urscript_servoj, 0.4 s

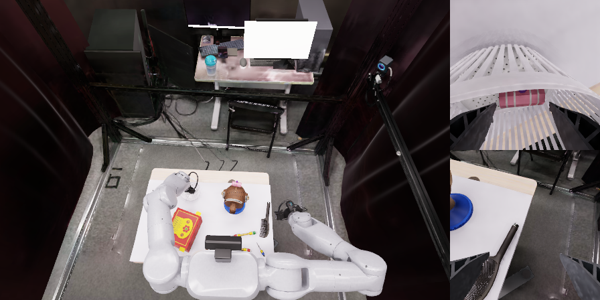R joints -67 -4 24 -116 82 15 -19, 368 -308 202, 57 13 -81, 26 -97 3, 78. L joints 12 -73 65 -44 61 -21 9, 543 253 68, 28 -1 -96, 51 85 14, 59. Camera -105 -16 1518, 54 3 -84, 4 -100 -1
servoj([-1.1748, -0.0612, 0.4219, -2.0215, 1.4309, 0.2666, -0.3295]) # right
rq_move(0) # right
servoj([0.2158, -1.2806, 1.1411, -0.7701, 1.0733, -0.3584, 0.1573]) # left
rq_move(64) # left

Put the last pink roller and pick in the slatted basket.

servoj([0.0780, -1.2307, 1.1448, -0.9456, 1.0734, -0.3719, 0.1055]) # left
rq_move(65) # left
